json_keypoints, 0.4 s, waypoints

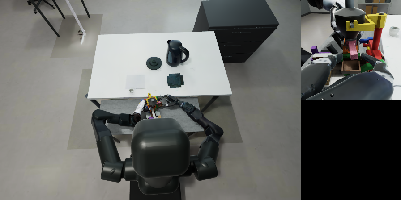R 466 -61 69, -21 94 -25, 98 22 -1, 33, tips -1 98 167, -3 152 182, -10 98 117, -31 99 119, -48 100 120. L 444 22 61, 10 -82 -56, 99 16 -6, 31, tips -7 110 158, -6 166 167, 8 110 110, 33 113 109, 41 114 111. Camera 40 24 1092, 40 1 -92, -2 -100 -2
{"right": {"points": [491.6, -174.3, 99.0, 440.3, -66.7, 69.3, 491.7, -55.2, 68.7], "thumb": [-0.6, 97.8, 167.2], "index": [-3.3, 152.2, 181.8], "middle": [-9.6, 97.7, 117.0], "ring": [-30.6, 98.9, 118.9], "little": [-47.8, 100.4, 120.4]}, "left": {"points": [431.3, 120.7, 128.0, 468.7, 26.1, 59.4, 418.3, 17.9, 62.3], "thumb": [-6.8, 110.2, 158.1], "index": [-6.4, 166.4, 167.4], "middle": [7.8, 109.5, 109.6], "ring": [32.7, 112.7, 109.3], "little": [41.3, 114.3, 110.9]}}

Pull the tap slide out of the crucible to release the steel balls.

{"right": {"points": [491.6, -174.3, 99.1, 438.6, -67.2, 69.4, 493.0, -55.0, 68.7], "thumb": [-0.6, 97.9, 167.1]}, "left": {"points": [436.4, 124.7, 128.3, 454.3, 26.7, 60.6, 434.4, 24.4, 61.7], "thumb": [-6.8, 109.7, 158.2]}}
